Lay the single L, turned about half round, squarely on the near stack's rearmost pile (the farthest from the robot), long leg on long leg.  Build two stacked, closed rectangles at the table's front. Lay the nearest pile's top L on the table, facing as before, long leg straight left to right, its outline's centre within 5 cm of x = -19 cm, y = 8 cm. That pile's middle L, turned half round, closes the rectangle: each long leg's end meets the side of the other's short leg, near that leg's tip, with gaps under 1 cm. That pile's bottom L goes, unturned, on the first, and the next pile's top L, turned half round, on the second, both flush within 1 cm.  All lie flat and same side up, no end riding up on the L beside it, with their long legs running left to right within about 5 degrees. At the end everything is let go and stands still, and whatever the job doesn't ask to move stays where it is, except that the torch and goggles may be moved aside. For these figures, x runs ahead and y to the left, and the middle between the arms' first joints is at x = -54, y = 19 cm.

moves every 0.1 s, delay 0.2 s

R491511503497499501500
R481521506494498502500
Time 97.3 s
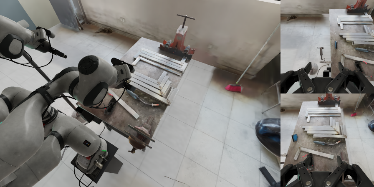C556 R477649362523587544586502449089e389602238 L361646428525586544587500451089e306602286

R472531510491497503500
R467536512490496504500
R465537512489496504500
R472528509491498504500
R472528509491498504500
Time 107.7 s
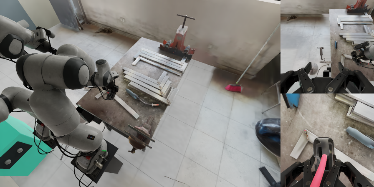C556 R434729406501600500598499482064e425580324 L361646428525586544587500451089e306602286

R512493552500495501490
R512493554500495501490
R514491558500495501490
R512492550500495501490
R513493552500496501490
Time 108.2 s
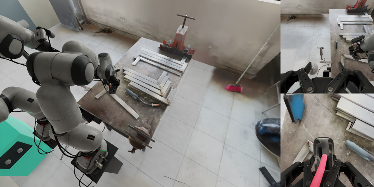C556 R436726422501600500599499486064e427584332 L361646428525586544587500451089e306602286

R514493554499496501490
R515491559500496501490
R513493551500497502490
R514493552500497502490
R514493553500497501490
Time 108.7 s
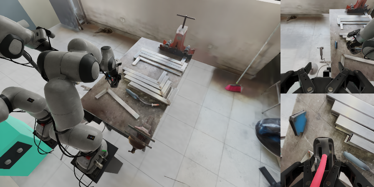C556 R439723437501600500599499487064e429589340 L361646428525586544587500451089e306602286

R515491559500496501490
R513493550500496501490
R513493552500496501490
R513493554500496501490
R514492559500496501490
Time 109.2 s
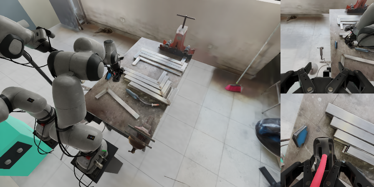C556 R442721449501600500599499488064e431594346 L361646428525586544587500451089e306602286

R511493551500497501490
R508497553500496501490
R505501556500496501490
R503503561501496501490
R503503551501496501490
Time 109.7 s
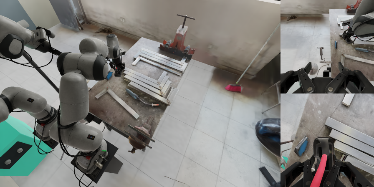C556 R445719464501600499599499488064e433604355 L361646428525586544587500451089e306602286

R495512545501496501490
R488520539501496501490
R481526538501496501490
R485521532500496501490
R487526528
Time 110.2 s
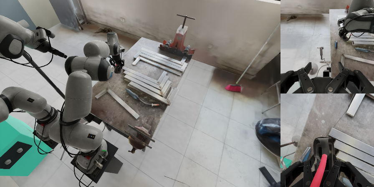C556 R441723475500600499600500490064e432615363 L361646428525586544587500451089e306602286

R491528526
R493528523
R498528520
R502525517
R505520515
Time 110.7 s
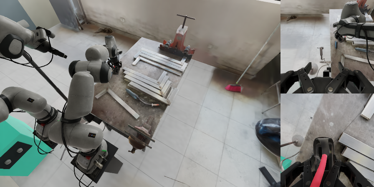C556 R433734481499600498600500494064e429626369 L361646428525586544587500451089e306602286

R507515514
R507511514503500500490
R506509514503500500490
R506509514503500500490
R506509513503500500490
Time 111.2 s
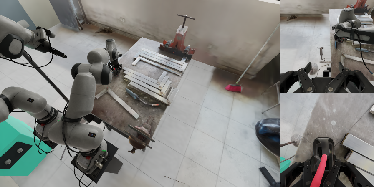C556 R433742481500600497600500494064e429633371 L361646428525586544587500451089e306602286

R506507514503500500490
R506506514503500500490
R505506514504500500490
R505504514504500500490
R506504513503500500490
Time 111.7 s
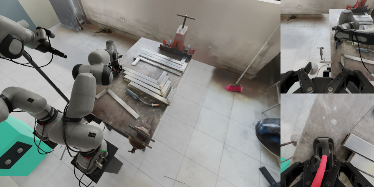C556 R433745481500600497600500494064e429634371 L361646428525586544587500451089e306602286

R506503512
R506503512
R506503511503500500517
R506503511503500500517
R505503510502500500517
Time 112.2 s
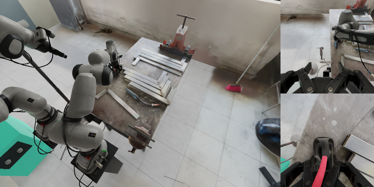C556 R433745482500600498600500494064e429635371 L361646428525586544587500451089e306602286

R504502508502500500511
R502500506
R500500503
hold
hold
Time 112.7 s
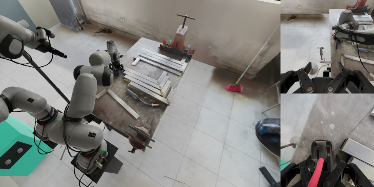C556 R435746485500600500600500493081e429637372 L361646428525586544587500451089e306602286

R499499498
R499499498
R499499498
R499499498
R499499498
R499499498
R499499498
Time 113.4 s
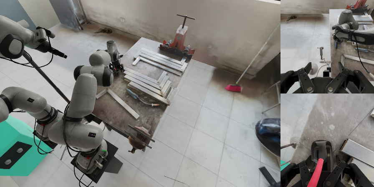C556 R435746485500600500600500494081e429638372 L361646428525586544587500451089e306602286

R499499498
R499499498
R499499498
R499500498
R499500498
R499499498
R499499498
R499499498
R499499498
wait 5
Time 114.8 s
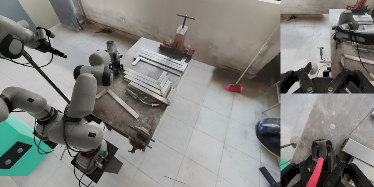C556 R434746485500600500600500494081e429637372 L361646428525586544587500451089e306602286

hold
R501485501
R501470501
R501447500
R500429497
R500418494
R499413492
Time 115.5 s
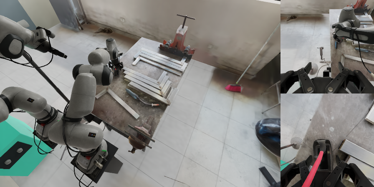C556 R435736487501600502600499494081e429632370 L361646428525586544587500451089e306602286

R499414491497500501500
R499417491497500501500
R505439481497496502500
R512459471498491502500
R514479469498490502500
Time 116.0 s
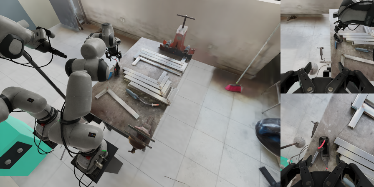C556 R435704485502600501600498495081e429618365 L361646428525586544587500451089e306602286

R518496460498488502500
R519504457499486502500
R519509454499485502500
R515507460499488501500
R515505460500487501500
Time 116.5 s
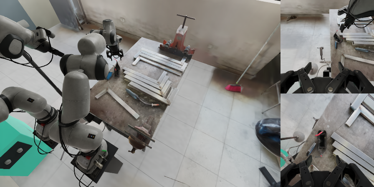C556 R441700475501600500600499509081e431607358 L361646428525586544587500451089e306602286

R516503460501484501500
R518503458501482501500
R522503456501481501496
R523503455501480501500
R520501461501482501500
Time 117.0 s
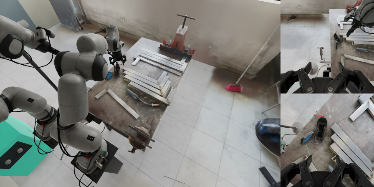C556 R448704461501600499596500528081e434597349 L361646428525586544587500451089e306602286

R520501462501481501500
R521501463502480501500
R519500467502482501500
R521501466502483501500
R522501466502484501500
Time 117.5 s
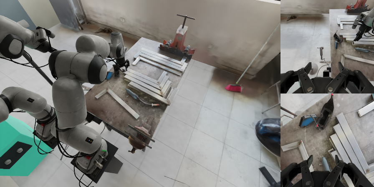C556 R458708444501600498585500553077e436589339 L361646428525586544587500451089e306602286

R523502465502484501500
R518500474502488502500
R519501474502490502500
R520502474503490501500
R523503471503490501500
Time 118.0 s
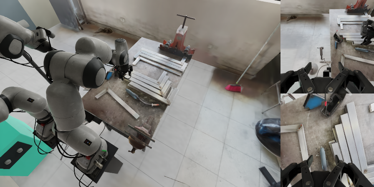C556 R466711430501600497574501567077e437585332 L361646428525586544587500451089e306602286

R520502477503493501500
R522502476502495501495
R524503476503496501495
R526504474503497500500
R523502479503498500500
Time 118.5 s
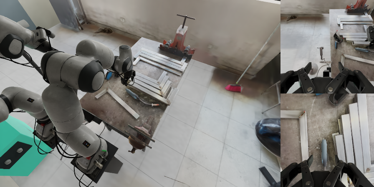C556 R473715418500600497567502574072e438583327 L361646428525586544587500451089e306602286

R522501482
R520500487
R518499490
R517498492
R516497495
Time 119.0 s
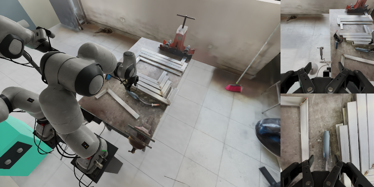C556 R480719407500600498566502575072e439581323 L361646428525586544587500451089e306602286

R513495500
R512495502
R511494503
R511495502
R512495501
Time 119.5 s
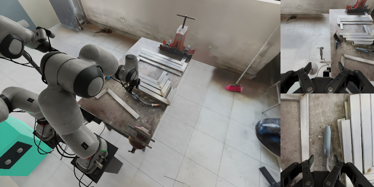C556 R483721404500600498566502575072e439581322 L361646428525586544587500451089e306602286

R513495501
R512494503
R511493505
R509493507
R508492508
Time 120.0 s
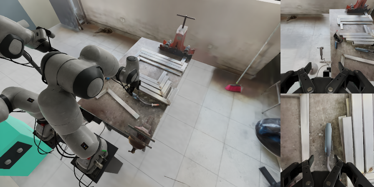C556 R484722401500600498566502575072e439581322 L361646428525586544587500451089e306602286

R508492509
R508492509
R507493508
R506495507
R504497506
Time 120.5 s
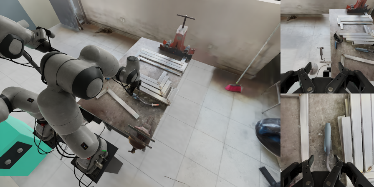C556 R485720401500600500566500575072e439581321 L361646428525586544587500451089e306602286

R502500504
R500501502
R499503501
R499503500
R499503500
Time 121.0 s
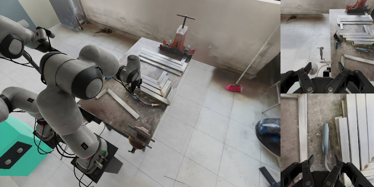C556 R486719403500600501566499575072e439581321 L361646428525586544587500451089e306602286

R499503500
R499503500
R499502501
hold
hold
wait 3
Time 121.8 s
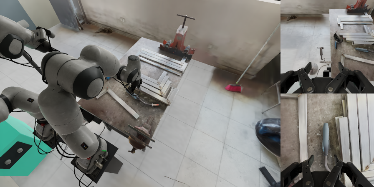C556 R486720403500600500566500575072e440581322 L361646428525586544587500451089e306602286

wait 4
R501512499
R501525500
R501538500
R503545502
R504544502
R505538502
R505530503
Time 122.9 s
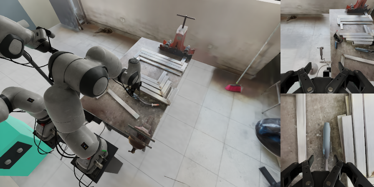C556 R485728402498600499566502575072e443584326 L361646428525586544587500451089e306602286

R505523504
R505516505
R505513505501500497500
R505511504501500497500
R505511504501500497500
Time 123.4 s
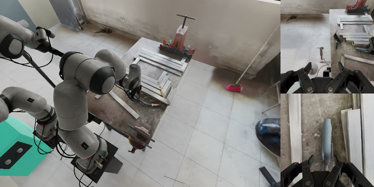C556 R485739402497600499565503576072e448589332 L361646428525586544587500451089e306602286

R505512504501501497500
R505511504501501497500
R504511504502501497500
R504508504502501497500
R504505503502501497500
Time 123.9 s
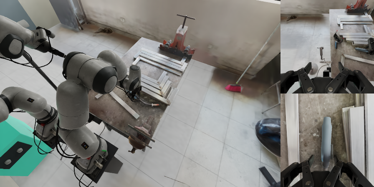C556 R485742402498600498565503576072e449590333 L361646428525586544587500451089e306602286

R504503503501501497500
R504502503501501497500
R504501503501501498460
R504502502501501498460
R503502502501501498460
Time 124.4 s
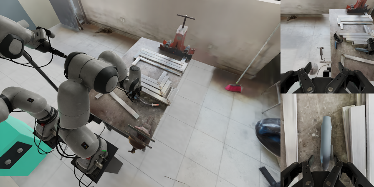C556 R486743403498600499565502576069e449591334 L361646428525586544587500451089e306602286

R502502501501501499460
R501501500501501499465
R500500500500500500474
R500500499500500500480
R500500499500500500480
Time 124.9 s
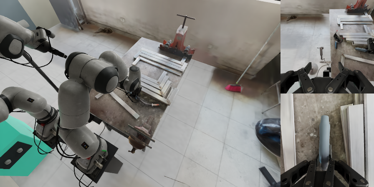C556 R486744403500600500566501576034e449591334 L361646428525586544587500451089e306602286

R500500499500500500480
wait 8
R500486499
R500472499
R494456503
R488441507500502500490
R475444515500503500490
R463453522500505501490
R453466526500506501490
R460478520499505502490
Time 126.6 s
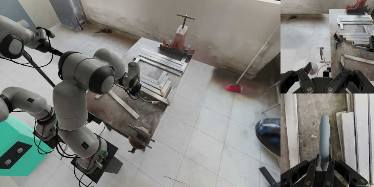C556 R484733407502600500567499574034e445587331 L361646428525586544587500451089e306602286

R461482520499505502490
R463482522499506502490
R462481527499507502490
R468481524499506502490
R466482526499505502490
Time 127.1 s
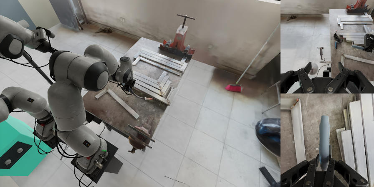C556 R470730415501600500572499570034e440586332 L361646428525586544587500451089e306602286

R464484527499506502490
R460485530499506502490
R468487525499505502490
R476504520499504502490
R484517515499503502490
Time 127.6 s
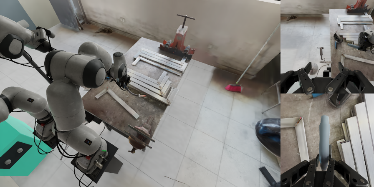C556 R459727423501600501576498566034e437586334 L361646428525586544587500451089e306602286

R490523511498502501490
R494525511
R497522512
R499517512
R500512511
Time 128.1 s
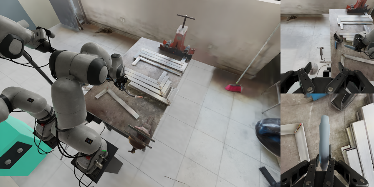C556 R453736425500600499577501563034e437590340 L361646428525586544587500451089e306602286

R500508510
R500504510
R500503510
R500502510
R500500509
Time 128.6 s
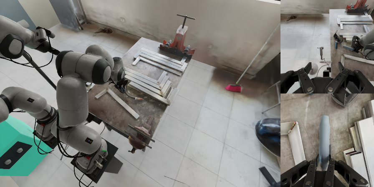C556 R453743425500600499577501563034e439594344 L361646428525586544587500451089e306602286

R500500509
R500500509
R500500508
R499500508
R499500508
R499500508
R499500507501500500522
R499500507501500500522
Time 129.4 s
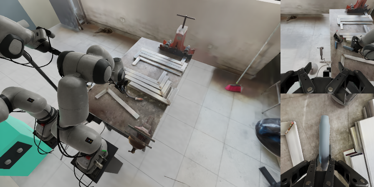C556 R454744426500600499577501563034e439595345 L361646428525586544587500451089e306602286

R499500506501500500522
R499501504500500500514
R499501501500500500505
hold
hold
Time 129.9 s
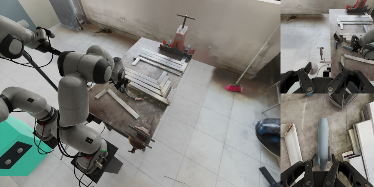C556 R453744428500600500577500563056e439595345 L361646428525586544587500451089e306602286

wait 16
R500488499
R500476499
R502459493500498500500
R502445485499496501500
R496449469498494501500
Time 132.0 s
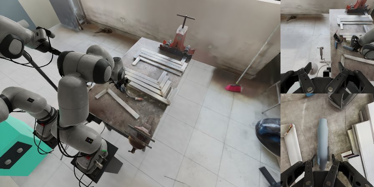C556 R454742429501600501577499563056e438594344 L361646428525586544587500451089e306602286

R490459457498492502500
R487472453498492502500
R482486449499493502500
R481494452499494502500
R481497457500495502500
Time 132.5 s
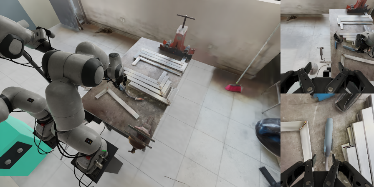C556 R453729420502600500574499568056e435585333 L361646428525586544587500451089e306602286

R486497471501497502500
R490497476501497502500
R493498481502498501500
R495499483502498501500
R495499485502498501500
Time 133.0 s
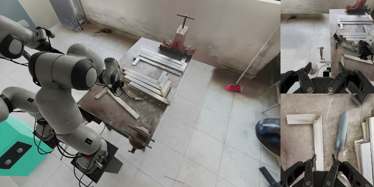C556 R447729406501600498571500570056e431581325 L361646428525586544587500451089e306602286

R496498487501498501500
R497497489501498502500
R498497491502498502500
R498497492502498501500
R498498492502498501500
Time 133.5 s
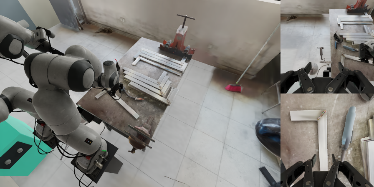C556 R446731401501600498571501570056e430580323 L361646428525586544587500451089e306602286

R498497494
R499496497
R500495500
R500494501
R501494502
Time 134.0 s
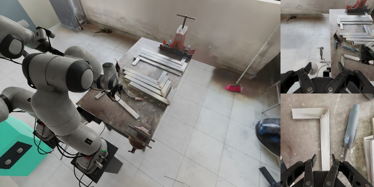C556 R445732398501600499571501570056e429579322 L361646428525586544587500451089e306602286

R501495501
R501497500
hold
hold
hold
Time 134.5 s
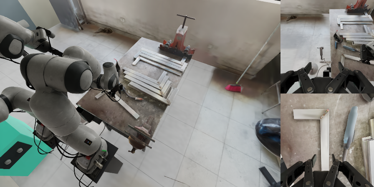C556 R445730399500600500570500571056e429579321 L361646428525586544587500451089e306602286

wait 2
R499513501
R499523501
R499525501
R500529502
R502529503
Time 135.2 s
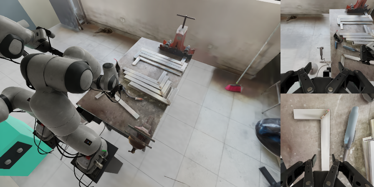C556 R445732398499600501570500572056e430579322 L361646428525586544587500451089e306602286

R503528503
R503524504
R503521505
R502519506
R502518507
